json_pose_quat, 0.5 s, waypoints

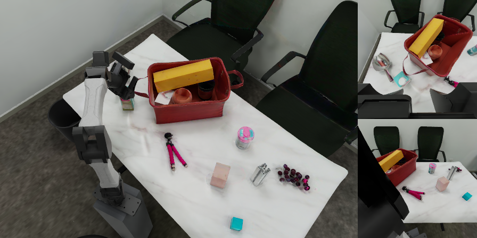R 361 133 217, 64 -20 -74, -29 -96 1, 74. Camera -206 -383 1181, 48 23 -85, 43 -90 0
{"arm": {"position": [0.361, 0.133, 0.217], "rotation": [0.057, 0.924, -0.133, 0.353], "gripper": 0.074}}

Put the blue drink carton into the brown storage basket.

{"arm": {"position": [0.399, 0.216, 0.179], "rotation": [0.107, 0.902, -0.268, 0.320]}}
